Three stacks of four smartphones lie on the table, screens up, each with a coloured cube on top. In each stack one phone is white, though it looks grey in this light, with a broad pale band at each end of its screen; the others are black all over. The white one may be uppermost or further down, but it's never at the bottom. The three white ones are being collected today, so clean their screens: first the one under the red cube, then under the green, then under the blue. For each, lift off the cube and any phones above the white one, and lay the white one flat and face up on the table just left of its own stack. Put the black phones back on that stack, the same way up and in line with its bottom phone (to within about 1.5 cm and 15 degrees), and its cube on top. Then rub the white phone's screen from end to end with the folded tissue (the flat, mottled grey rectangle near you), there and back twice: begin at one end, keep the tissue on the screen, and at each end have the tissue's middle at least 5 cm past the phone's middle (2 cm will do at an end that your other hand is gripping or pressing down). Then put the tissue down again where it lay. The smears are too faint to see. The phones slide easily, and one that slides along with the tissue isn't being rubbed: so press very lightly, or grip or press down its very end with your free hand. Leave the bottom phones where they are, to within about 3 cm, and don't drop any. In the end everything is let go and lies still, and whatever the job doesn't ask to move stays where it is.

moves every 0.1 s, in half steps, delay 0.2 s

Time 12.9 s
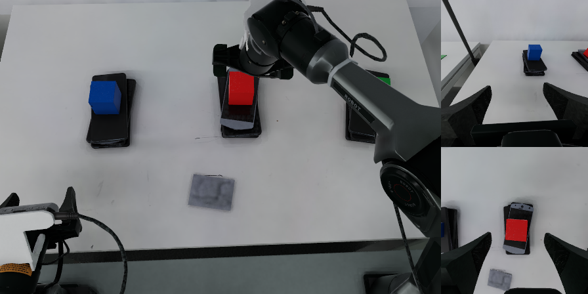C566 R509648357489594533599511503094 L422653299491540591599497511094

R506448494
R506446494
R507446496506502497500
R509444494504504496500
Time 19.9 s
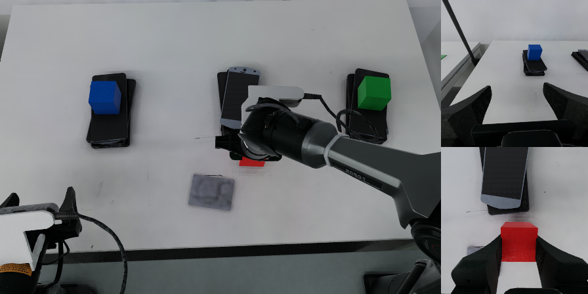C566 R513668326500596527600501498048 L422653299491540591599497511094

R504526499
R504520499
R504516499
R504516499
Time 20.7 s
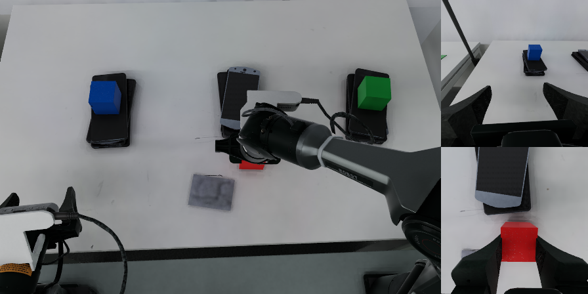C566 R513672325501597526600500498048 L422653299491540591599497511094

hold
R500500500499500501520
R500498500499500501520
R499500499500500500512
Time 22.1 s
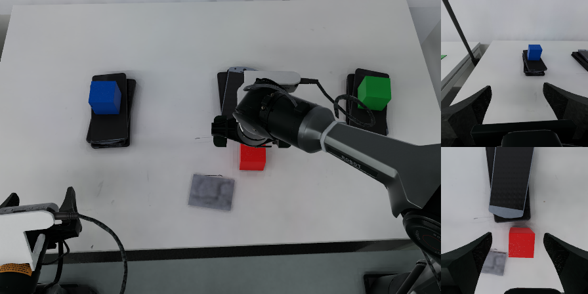C566 R511663332500597526600501499093 L422653299491540591599497511094

R495484555497496500500
R497488545
R495488541
R495488541500498503500
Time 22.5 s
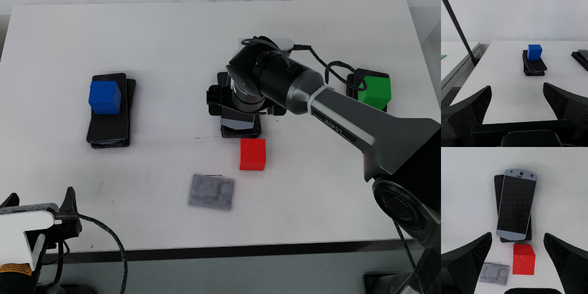C566 R509660344500597525600500500093 L422653299491540591599497511094

R498488535
R498488530
R498486524
R497484520
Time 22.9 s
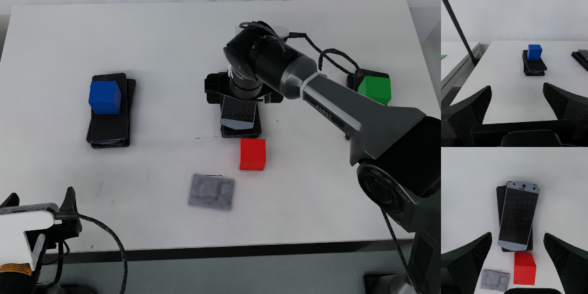C566 R508660350499597524600500502093 L422653299491540591599497511094

R498484518
R500484520
R500482520501500504500
R500482514
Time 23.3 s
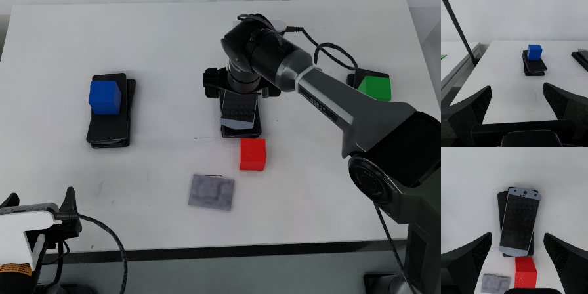C566 R507661354499597523600500502093 L422653299491540591599497511094

R501482507
R501482504
R501480501
R501480501
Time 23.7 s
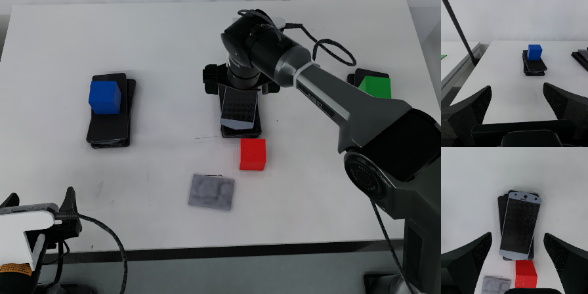C566 R507661355499597523600500502093 L422653299491540591599497511094

R501480501
R500482503
R500484503
R500486503
R500492500
hold
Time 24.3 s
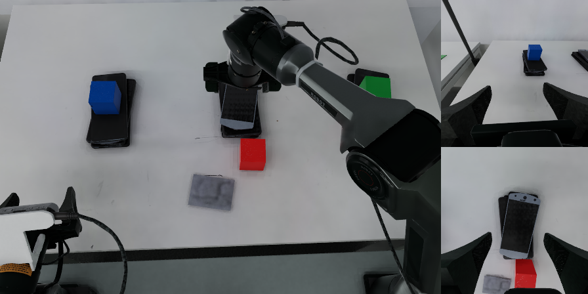C566 R507659356498597523600502502093 L422653299491540591599497511094

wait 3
R503520509501510499500
R504534518506522497500
R503534517506522497500
R503542514504518496500
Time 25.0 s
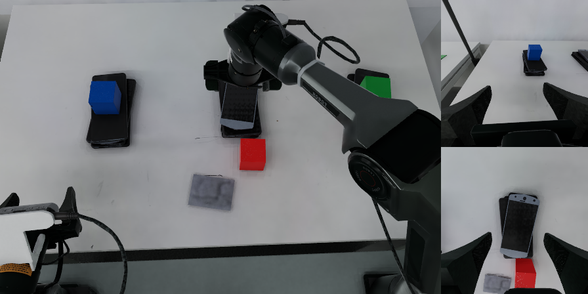C566 R507659356498597524600502500093 L422653299491540591599497511094

R500542506504514496500
R499542504504512496500
R497540503504510496500
R497534503503508497500
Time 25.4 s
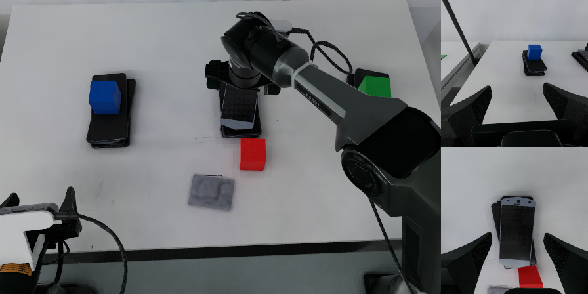C566 R509664358502597526599501489093 L422653299491540591599497511094

R499526501503504497500
R499524501
R499526501
R499530501
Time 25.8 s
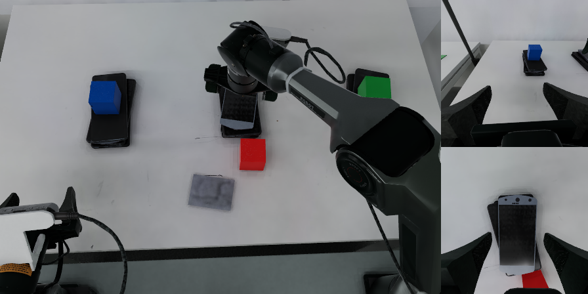C566 R508667358504596527599501484093 L422653299491540591599497511094

R499530501
R499522501
R500516500
R500512500501500496495
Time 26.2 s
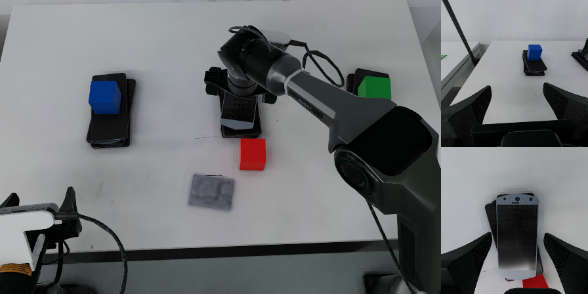C566 R508670358504596527599501483093 L422653299491540591599497511094

R500512500501500496495
R500510500501498496490
R500510500501498496490
R500508500501498499490
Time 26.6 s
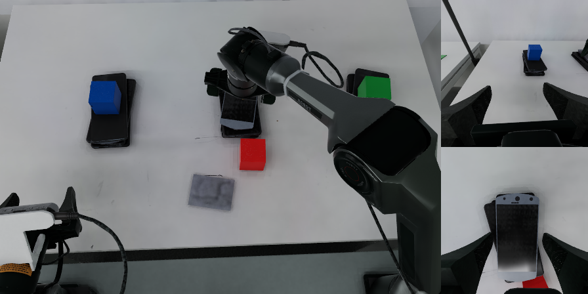C566 R509670358504596527599500483087 L422653299491540591599497511094

R500506500501500499490
R500504500500500500490
R500502500500500500490
R500502500500500500490
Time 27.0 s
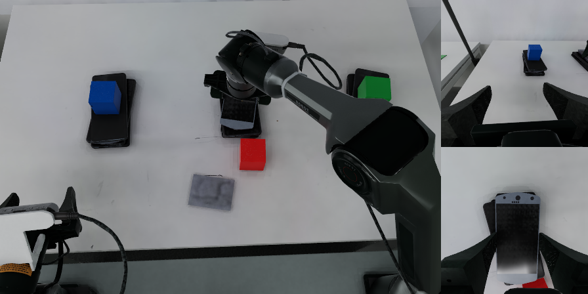C566 R508671358505596528599499484072 L422653299491540591599497511094

R500502500500500500495
R500502500500500500495
R500502500500500500495
R500500500500500500505
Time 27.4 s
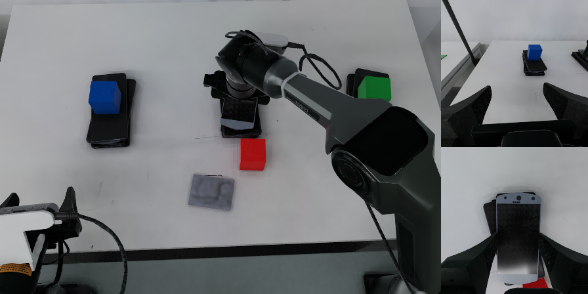C566 R508671358505596528599499484070 L422653299491540591599497511094

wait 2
R489480497500498500500
R477460494500496500500
R451458487501494501500
R428458481503492503500
R412464477503490503500
R438474483501494504500
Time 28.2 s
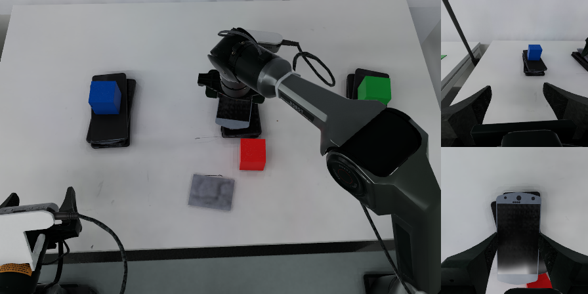C566 R504669357505596528599499486070 L422653299491540591599497511094

R439478484501494504500
R434478484501494504500
R421476483501494504500
R441476483501496504500
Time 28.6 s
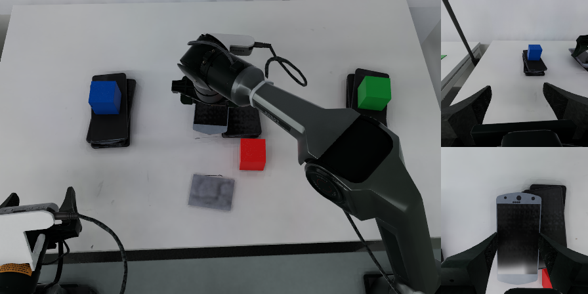C566 R492668354503596529600499492070 L422653299491540591599497511094

R453494484500496503500
R468506490499496501500
R472512494
R475508494499496501500
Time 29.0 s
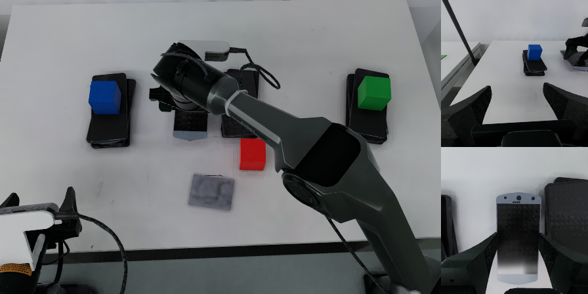C566 R482671351502596529600499496070 L422653299491540591599497511094

R476498496
R477490497
R484480498
R490480499
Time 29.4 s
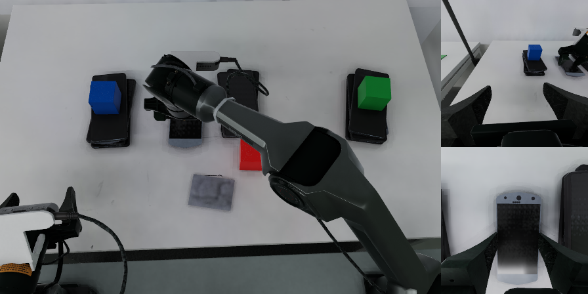C566 R479677350503596527600497498070 L422653299491540591599497511094

R493486501
R494492500
R494496500
R496502499
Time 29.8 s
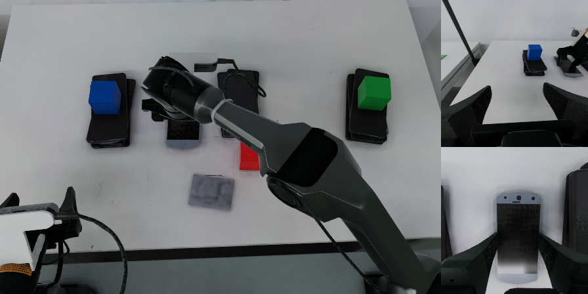C566 R478678350503596527600498498070 L422653299491540591599497511094

hold
hold
hold
hold
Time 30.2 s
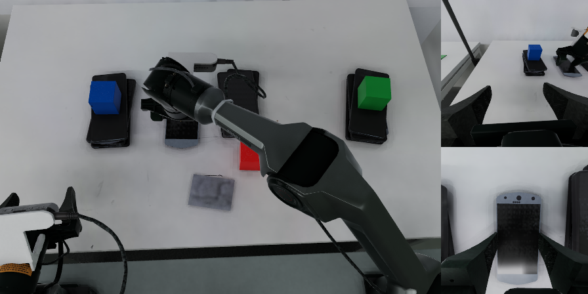C566 R477678351501596528600499498070 L422653299491540591599497511094

R500500497499498499514
R501500499499498499514
R501496499500500500509
R500496500
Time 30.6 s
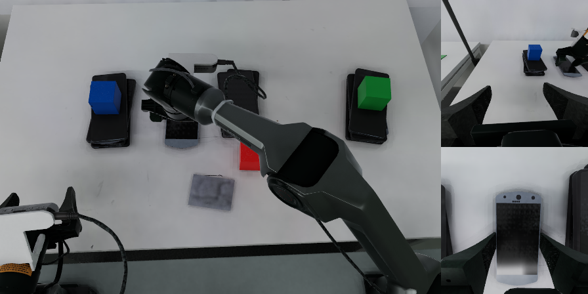C566 R477678350501596528600499498078 L422653299491540591599497511094

R499496499
R500496500
R501476499
R501458499
R520434486500500503511
R534412475500500506511
R551420464500500506506
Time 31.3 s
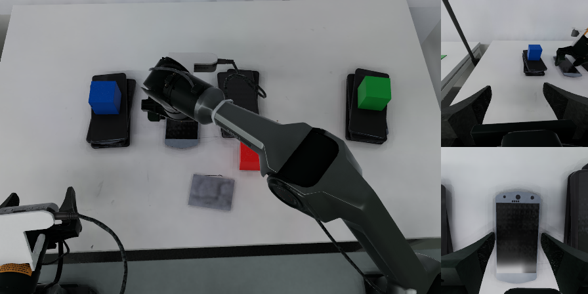C566 R478677350502596527600498498085 L422653299491540591599497511094

R561440462500500506500
R558466468499500504500
R560478469497500503500
R562482466
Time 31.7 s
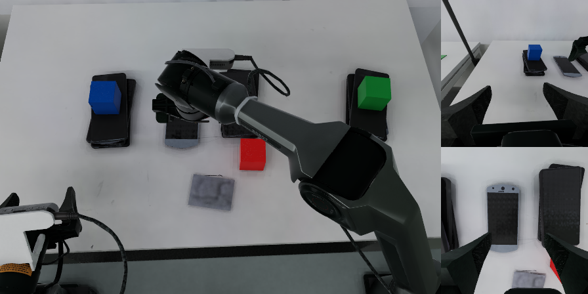C566 R487666342501597526600499499093 L422653299491540591599497511094

R558484468497500503500
R560484466497502503500
R557486466
R554490466496502501500
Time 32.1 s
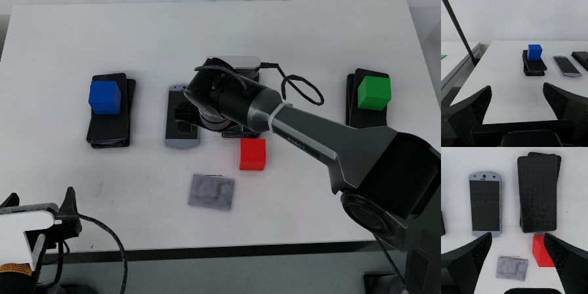C566 R497662336501597524600499499093 L422653299491540591599497511094

R535496482
R528500486
R527502487
R526502486496500501500
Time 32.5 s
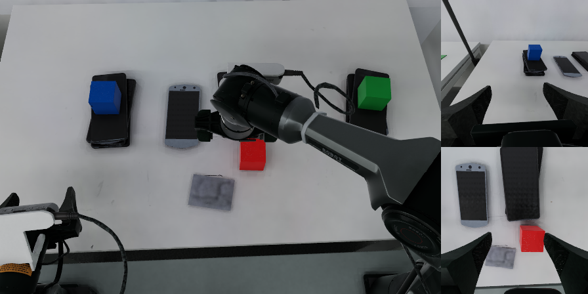C566 R505660330501597523600499498093 L422653299491540591599497511094

R523502489
R518504493
R516508493
R514508494
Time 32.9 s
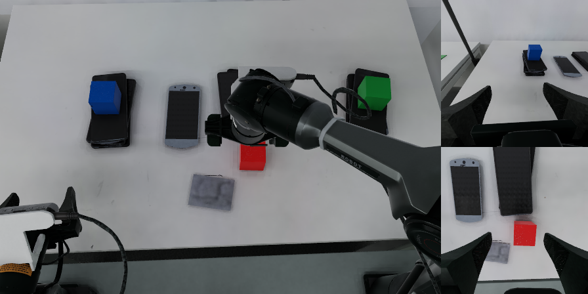C566 R509658327501598522600500499093 L422653299491540591599497511094

R514508494
R513508496496502499500
R510508499
R506510500
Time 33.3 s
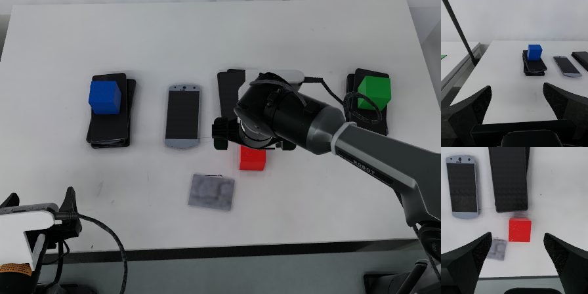C566 R512658325500598522600500499093 L422653299491540591599497511094

R504512501
R504512501
R504512501
R503514500
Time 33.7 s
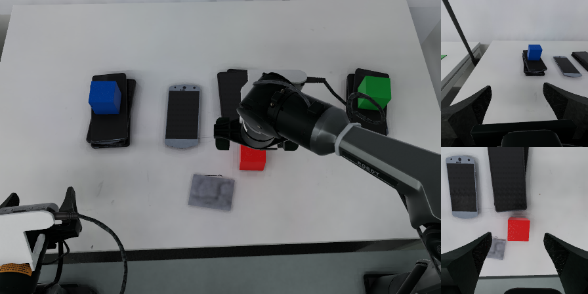C566 R513657325500598522600500499093 L422653299491540591599497511094

R503512500
R501512501
R501508501
R500504500
hold
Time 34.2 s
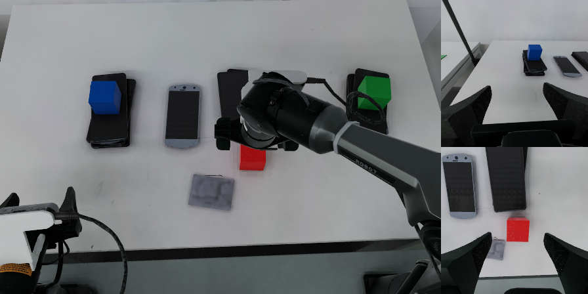C566 R513658325501598520600500498093 L422653299491540591599497511094

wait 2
R500520503504502501495
R500538506507502501495
R500548508507502501490
R497544508507502501490
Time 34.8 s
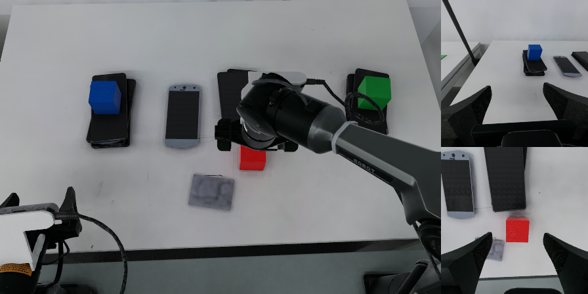C566 R513660325501598520600499498090 L422653299491540591599497511094

R494536506507500501492
R496528504
R496522504
R494520503
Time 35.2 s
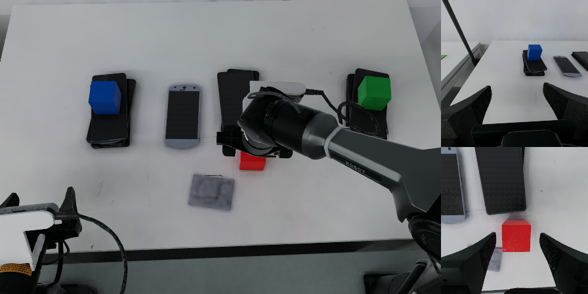C566 R514667326502598522600499496078 L422653299491540591599497511094

R496516501
R496516501
R496516501
R496516501
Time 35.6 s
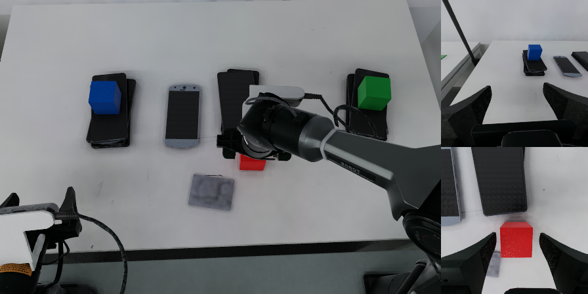C566 R514670326501597522600499496078 L422653299491540591599497511094

R496512501503498500495
R496506501503498500495
R496502501503498500490
R496500501501498501490
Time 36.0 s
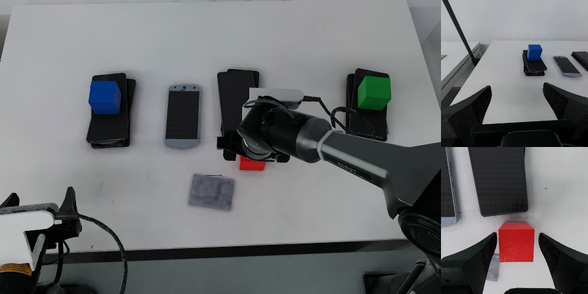C566 R514672326502597522600499496074 L422653299491540591599497511094

R496500501501498501490
R494500500504498501490
R494500500503498503490
R497500500501500501490
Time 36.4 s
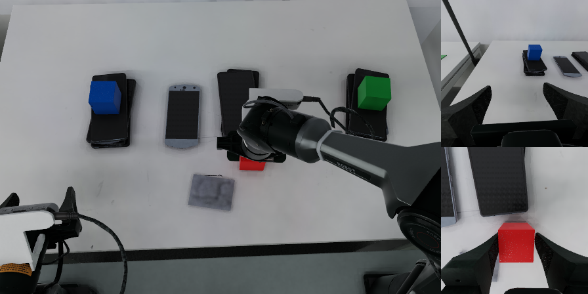C566 R514672326502597522600499496060 L422653299491540591599497511094

R500500500500500500490
R500498500500500500490
R500498500500500500490
R500498500500500500490
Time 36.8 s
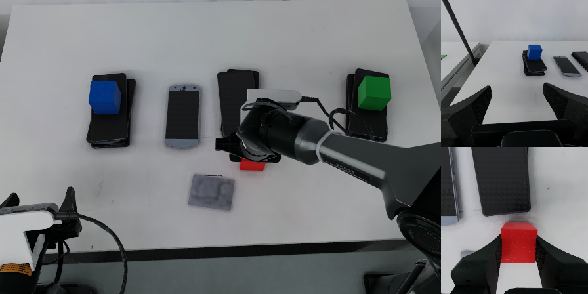C566 R513673326501597523600500497048 L422653299491540591599497511094

R500498500500500500495
R500498500500500500495
R500498500500500500495
R500500500500500500505
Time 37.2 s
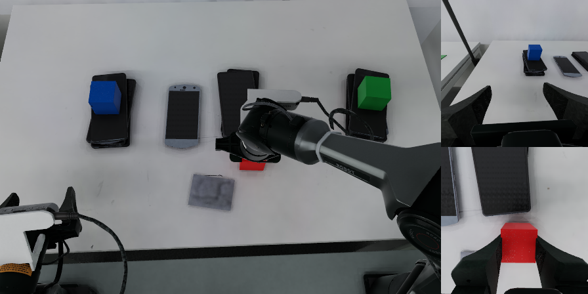C566 R513673326501597523600500497048 L422653299491540591599497511094

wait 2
R500476500
R501452501
R497416520
R494392537
R491414559
R494446574
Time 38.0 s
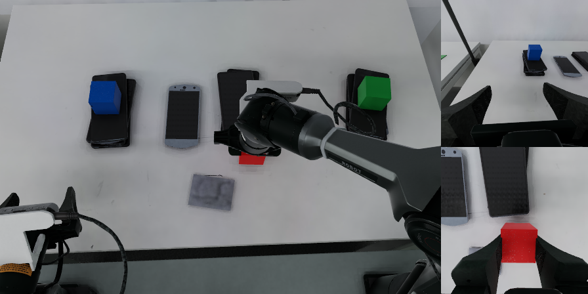C566 R512665328501597524600500497048 L422653299491540591599497511094

R492476581
R490488583
R488488585
R488484585
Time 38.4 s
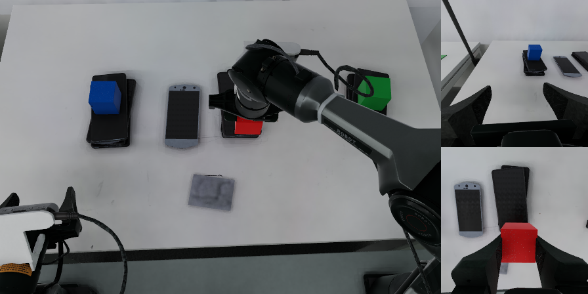C566 R510656340501597524600500497048 L422653299491540591599497511094

R494486557
R498506541
R498518533
R496524532
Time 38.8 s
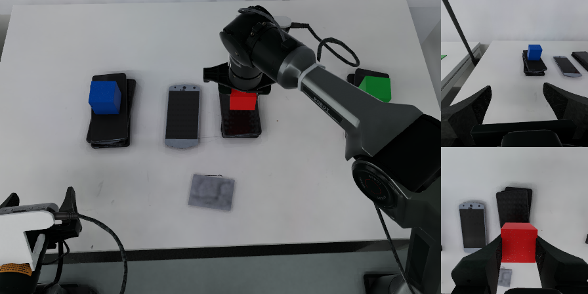C566 R508656352502597522600499497048 L422653299491540591599497511094

R494518534
R493506530506500506500
R494502523506500506500
R496498516506500506500
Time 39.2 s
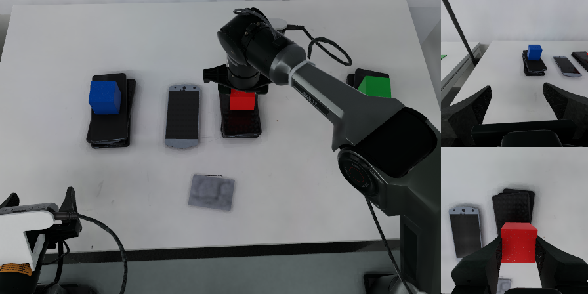C566 R508663355504598520600497497048 L422653299491540591599497511094

R496498513506500506500
R497500511506500506500
R500502508504500504500
R501504507504502504500
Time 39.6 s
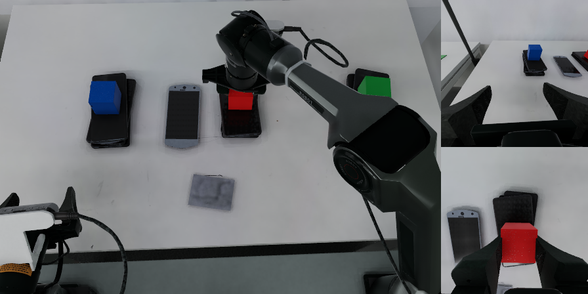C566 R508665357503598521600497497048 L422653299491540591599497511094

R501500507504502504500
R501498507
R503498506
R503496506
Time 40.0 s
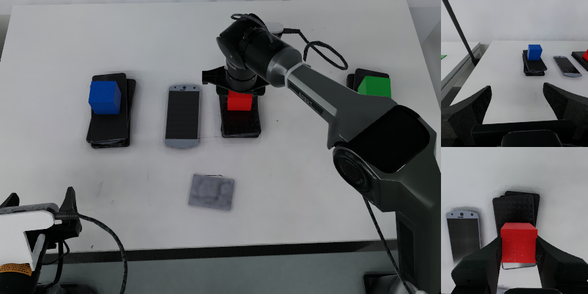C566 R507666357502598522600498497048 L422653299491540591599497511094

R503498506
R504498504
R504498504
R503496503
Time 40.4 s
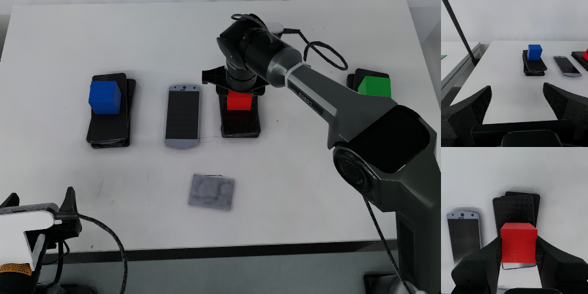C566 R507666357502598522600499497048 L422653299491540591599497511094

R503498503
R503498503
hold
hold
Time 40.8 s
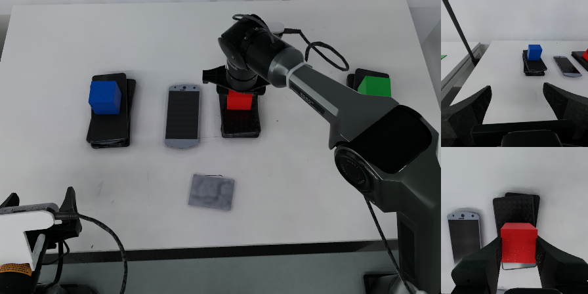C566 R507666358501597523600500497048 L422653299491540591599497511094

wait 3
R499498499500500500520 L506502500496504499500
R499498499500500500520 L513504499492506497500
R499498499500500500512 L527508496482514493500
R497498497 L537510495475520491500
R499476499 L550506493468524487500
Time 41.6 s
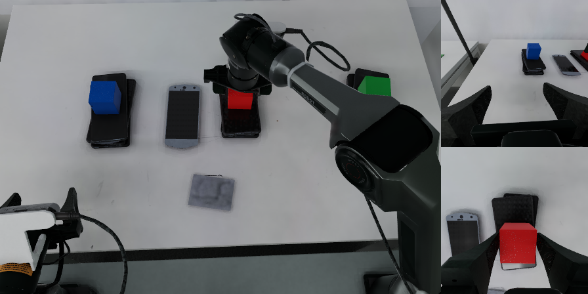C566 R508666358501597523600500496067 L423654299493543590600497509094

R497454497 L552494496468524487500
R509434486506492500527 L551486498469524488500
R521420473511486503527 L552486499470522490500
R521432473511486503514 L540486500477516491500
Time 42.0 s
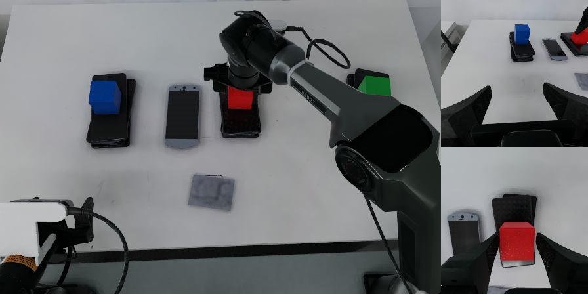C566 R508664358502597522600499496073 L430659297507560580600493497094

R531460463514484503500 L538486502479514493500
R543482455517482503500 L541486502476514493500
R548494452518480502500 L544486502475516494500
R550494454520478503500 L548484500475516497500
